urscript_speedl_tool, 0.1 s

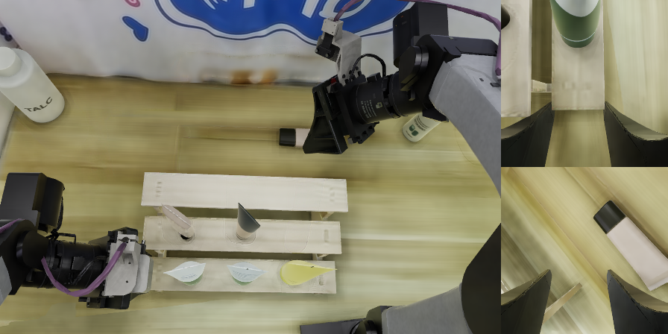R 145 565 242, -64 76 13, 65 44 62, 54. L -120 617 36, 79 61 -3, -3 -2 -100, 48. Camera 658, 6 95 32, 100 -7 0

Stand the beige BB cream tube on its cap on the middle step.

speedl(in_tool([-0.021, 0.051, 0.012, 0.17, 0.16, -0.65]), a=5) # right
rq_move(95) # right
speedl(in_tool([0.000, 0.000, 0.000, 0.00, 0.00, 0.00]), a=5) # left
rq_move(149) # left
